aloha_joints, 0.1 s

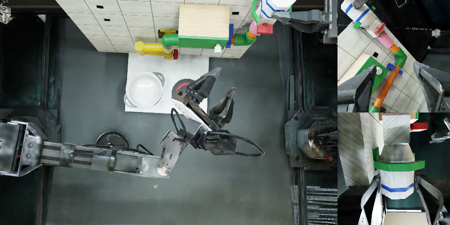R joints -78 -21 10 -105 -77 -75, 246 -192 466, 5 97 -23, -100 5 1, 46. L joints -8 21 -13 -90 -61 122, 118 -112 360, 79 -62 -6, -52 -60 -61, 58. Camera -2 0 949, 9 1 -100, 1 -100 -1
[-0.133, 0.364, -0.235, -1.579, -1.060, 2.130, 0.84, -1.353, -0.358, 0.176, -1.835, -1.337, -1.316, 0.67]

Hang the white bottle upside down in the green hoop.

[-0.134, 0.347, -0.246, -1.571, -1.060, 2.124, 0.85, -1.353, -0.358, 0.176, -1.835, -1.337, -1.316, 0.00]
